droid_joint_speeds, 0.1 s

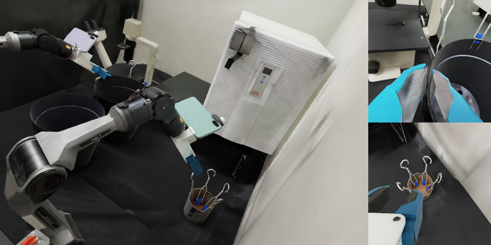R joints -20 73 -83 -13 66 150, 315 -463 256, 49 -44 -75, -60 -80 8, 41. L joints -16 101 -100 0 33 128, 572 75 243, 80 -34 -49, -28 -94 20, 1. Camera -262 -538 775, 81 21 -55, 42 -86 28

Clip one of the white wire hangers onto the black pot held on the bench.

[0.00, 0.00, 0.00, 0.00, 0.00, 0.00, 0.67, -0.01, -0.02, 0.30, 0.01, -0.28, -0.01, 1.00]
